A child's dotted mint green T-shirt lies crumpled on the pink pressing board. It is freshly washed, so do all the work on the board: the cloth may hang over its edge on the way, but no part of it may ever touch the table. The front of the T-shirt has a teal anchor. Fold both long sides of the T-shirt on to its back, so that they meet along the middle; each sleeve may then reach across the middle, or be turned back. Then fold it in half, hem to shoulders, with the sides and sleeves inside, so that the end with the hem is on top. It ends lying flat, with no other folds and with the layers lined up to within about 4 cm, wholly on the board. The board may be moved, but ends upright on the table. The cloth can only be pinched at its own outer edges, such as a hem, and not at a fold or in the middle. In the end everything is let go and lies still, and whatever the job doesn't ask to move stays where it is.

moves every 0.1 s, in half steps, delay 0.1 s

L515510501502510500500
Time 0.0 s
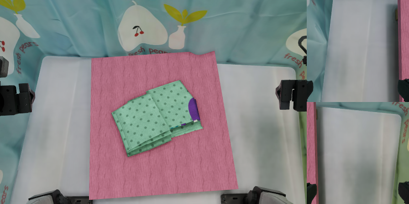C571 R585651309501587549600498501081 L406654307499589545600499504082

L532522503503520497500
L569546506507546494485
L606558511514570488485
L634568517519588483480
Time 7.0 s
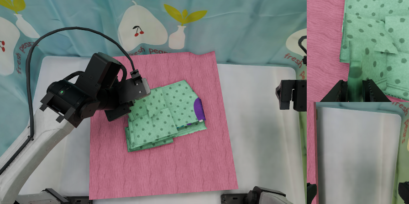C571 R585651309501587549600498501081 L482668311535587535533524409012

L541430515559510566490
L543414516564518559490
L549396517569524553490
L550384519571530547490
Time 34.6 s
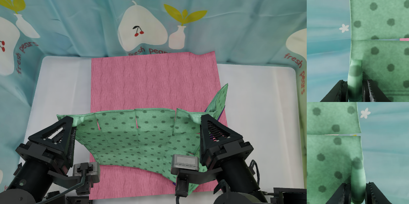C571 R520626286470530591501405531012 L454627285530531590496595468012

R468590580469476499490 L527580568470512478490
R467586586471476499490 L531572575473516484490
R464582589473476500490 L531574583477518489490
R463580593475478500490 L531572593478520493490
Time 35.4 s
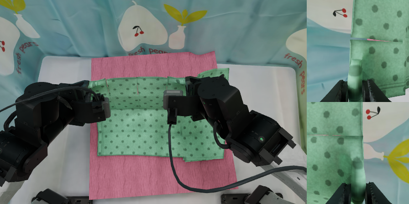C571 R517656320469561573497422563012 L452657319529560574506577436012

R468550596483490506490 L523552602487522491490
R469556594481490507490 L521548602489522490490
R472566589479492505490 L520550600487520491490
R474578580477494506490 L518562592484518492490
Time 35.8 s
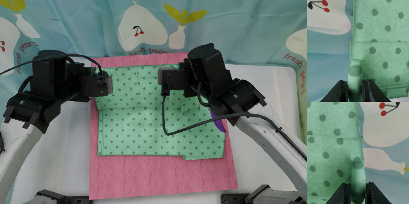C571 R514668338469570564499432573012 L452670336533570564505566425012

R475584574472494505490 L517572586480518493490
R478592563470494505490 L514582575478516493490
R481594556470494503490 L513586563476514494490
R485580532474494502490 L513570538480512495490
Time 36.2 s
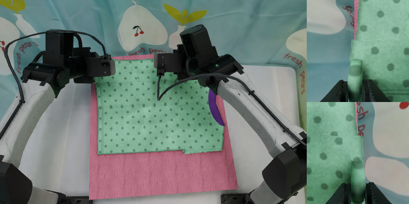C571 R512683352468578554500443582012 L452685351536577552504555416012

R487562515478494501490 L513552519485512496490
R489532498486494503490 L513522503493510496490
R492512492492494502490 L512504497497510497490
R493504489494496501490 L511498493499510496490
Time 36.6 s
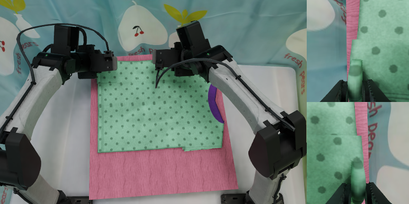C571 R511691355467582548499449586012 L452692354537580547504549413012

R496504491494496501490 L511498493499510496490
R496504491 L510502491499508496490
R496508491 L508502492499508496490
R498508492 L509502494500506498490
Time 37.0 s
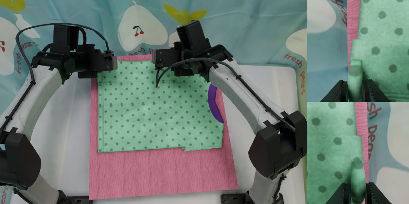C571 R510690354466582547499450587012 L453691354539579546503549413012

R499506494 L505504495
R499506496 L503504495
R500504498 L501504496
L501504496
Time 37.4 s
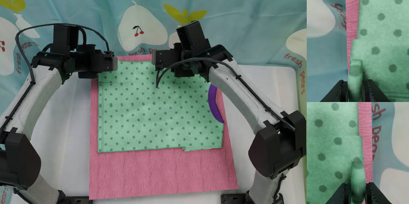C571 R510691353466583545499452588012 L453691354541579546501550413012

L501504496
L499504496
L499504496
L500504498
hold
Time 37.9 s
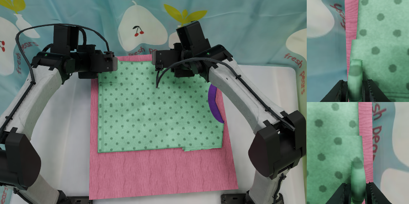C571 R510691353466583545499452588012 L453692354541579545501549413012

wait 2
R499492496508500500490 L501492494506500501490
R500484492514498499490 L502484489513500501490
R501464479531498501490 L502458475531498501490
R505430468548498501490 L501418471551496500490
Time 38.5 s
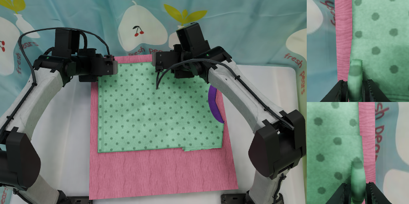C571 R511695352467583546498451587012 L452696350540580545501548412012

R501396454567498504490 L503390462570496501490
R493374454582498507490 L508376465582496501490
R496384450584500508490 L507392461584496500490
R498400449582504507490 L504404458581494501490
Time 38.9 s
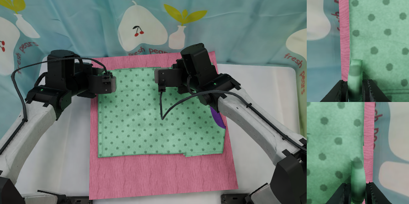C571 R511685340464567565494429570012 L453685338540564565500571430012

R502428450568506508490 L502428458568494500490
R505448452556508509490 L501444461559492498490
R507478459535508508490 L498476467536492497490
R508504463516510508490 L497504472518492498490
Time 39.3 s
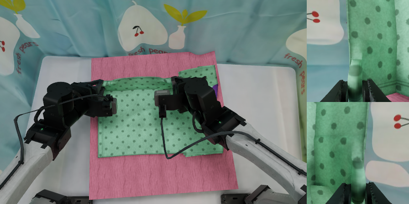C571 R511684329462551577493415552012 L454684327540549578499585447012

R507522469498510507490 L497520480500492498490
R509534469485510508490 L499532478487492497490
R510530473483510508490 L498528482485492496490
R510534473483508506490 L496526484486492495490
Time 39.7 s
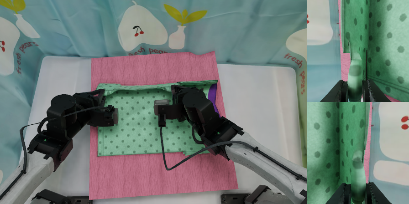C571 R511689325463553576495417555012 L454690323540552575499582443012

R509524479489506505490 L496514493491494496490
R507514486493504504490 L500504498497494497490
R505506488497504503490 L500494502499494496490
R504502491 L500492502501496496490
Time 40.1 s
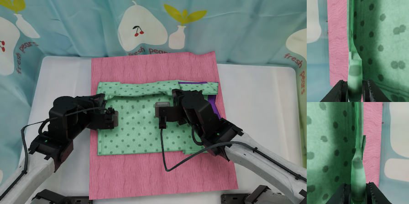C571 R512691324464557574495420559012 L454693321539555574500580440012

R504500493 L501492504
R504500493 L501492504
R504500493 L501492504
R503496495 L501492504
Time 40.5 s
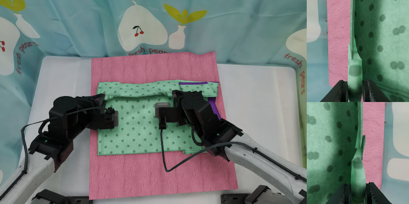C571 R512693323464558573496421561012 L454693321539555573501580439012

R502488500 L499492504
R500486502 L499492504
R500490502 L499492504
R500496502 L499492504
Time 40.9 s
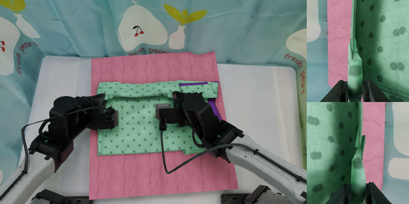C571 R512692322464557574497420560012 L454693321539555574502579439012

L500492502
L500494502
L500494502
L500496502
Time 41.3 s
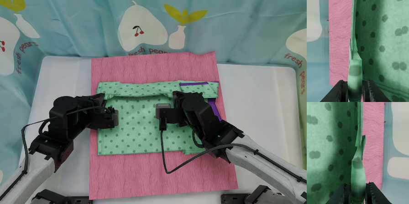C571 R512692322464557574497420560012 L454692321539555574502580440012

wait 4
R500500502500500500517 L500498500500500500517
R500500502500500500517 L500498500500500502517
R500500500500500500514 L500498500500500502514
hold
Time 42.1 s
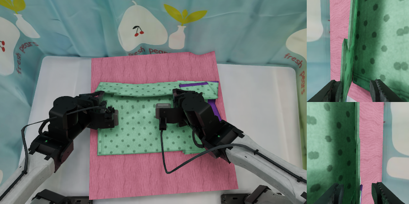C571 R512692322464557574497420560028 L454692322539554575502580440028

hold
hold
R503490495494500499500 L499490494494500499500
R504482493487500499500 L496480491487500499500
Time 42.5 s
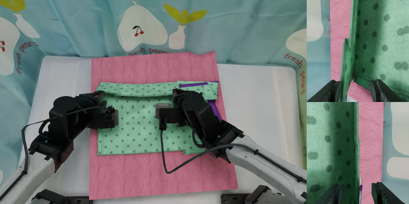C571 R512692322464557574497420560028 L454692321538555574502580440028

R509466471467498500500 L493466471467500498500
R509450453449498502500 L488462449448500498500
R515464416427496503500 L488486408423500496500
R523498381408496502500 L485522372403500497500
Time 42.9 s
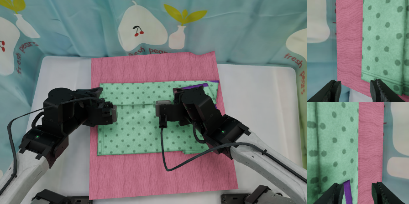C571 R511682320462566565499429571028 L454680319539562568502573432028

R529542347390494498500 L487560338384500497500
R532562326382494498500 L487574320376500497500
R530558326383496500500 L489574321378498497500
R525550331387496501500 L490564325382498496500
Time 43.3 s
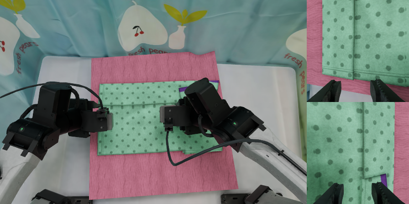C571 R515686301460587528497468595028 L453685300540586532502534406028

R518536364408498502500 L494542355404496496500
R513522392426500501500 L495526386425496496500
R507508426451500502500 L498512424450496496500
R505502452466500502500 L500504451466496494500
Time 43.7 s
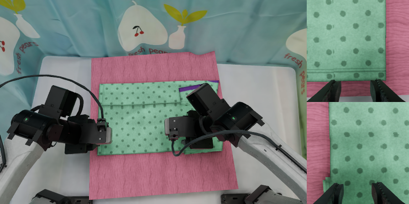C571 R516690287459591498496500600028 L452691284539592501502500400028

R503500468475500500500 L503502468476496495500
R502500475480500501500 L503500477480496495500
R503500479484500500500 L501500479483496496500
R502498481485500499500 L502500481483496496500
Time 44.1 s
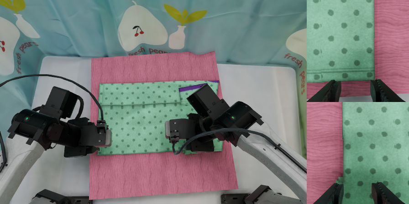C571 R517690284459591494496505600028 L452691283540592497502496400028

R503498485487500499500 L502502483485496497500
R502498491492500500500 L502502489489498497500
R501500496 L501500494493498498500
hold
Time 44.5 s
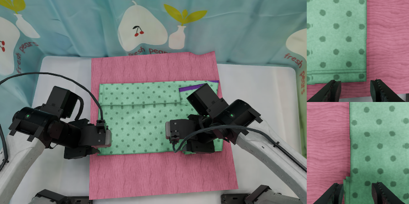C571 R517690283459590489496511599028 L452691281542591492504489401028

hold
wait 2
R494506499501500498500 L504508499
R489512498 L507514496
R478528495501500496500 L517530492500496500500
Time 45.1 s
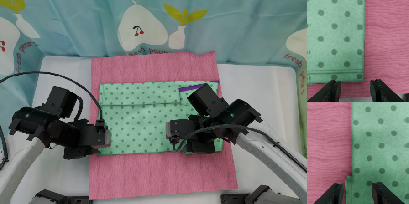C571 R517691282459590488497512599028 L452691281542590492505489401028

R468540495502500493500 L525544486
R468550495504500491500 L529552483500496498500
R475556498504502491500 L526546489503494497500
R486546501504504493500 L520532499507494496500
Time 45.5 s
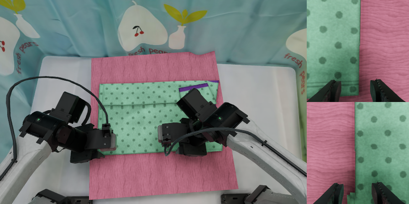C571 R511695280461591486495513599028 L456698277542590489506485401028

R493536506505504495500 L517522504507496496500
R498524507505504497500 L512512505508498498500
R501518506505502497500 L507508502506500499500
R504518501505502495500 L503506497
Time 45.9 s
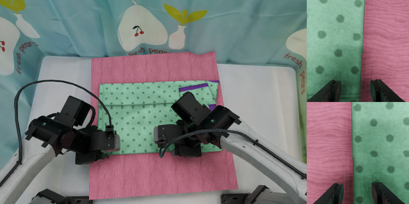C571 R510698281461591487497512599028 L457700278543590491508487401028

R506516501505500495500 L501508496
R506516499503500495500 L501508496
R506516501503500495500 L501508496
R506512499 L501504496
